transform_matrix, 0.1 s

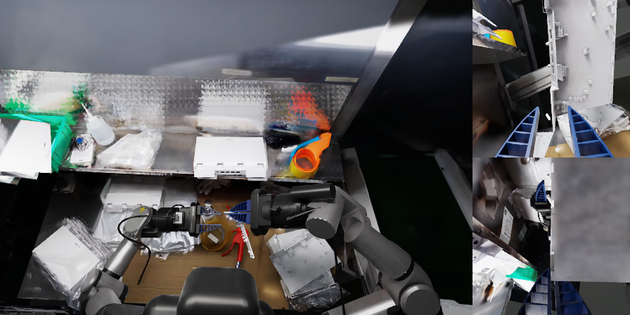R 317 -42 451, 15 74 -66, -98 0 -22, 4. L 353 7 263, -4 -97 24, -98 -1 -20, 34. Camera 42 -45 1269, 49 0 -87, 4 -100 2
right matrix: 0.160 -0.976 0.150 0.317 -0.672 0.004 0.740 -0.042 -0.723 -0.220 -0.655 0.451; gripper: 0.004
left matrix: -0.200 -0.979 -0.037 0.353 0.243 -0.013 -0.970 0.007 0.949 -0.203 0.240 0.263; gripper: 0.034

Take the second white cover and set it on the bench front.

right matrix: 0.161 -0.976 0.149 0.317 -0.672 0.002 0.741 -0.042 -0.723 -0.219 -0.655 0.451; gripper: 0.000
left matrix: -0.204 -0.978 -0.047 0.353 0.253 -0.007 -0.968 -0.024 0.946 -0.209 0.248 0.272; gripper: 0.023
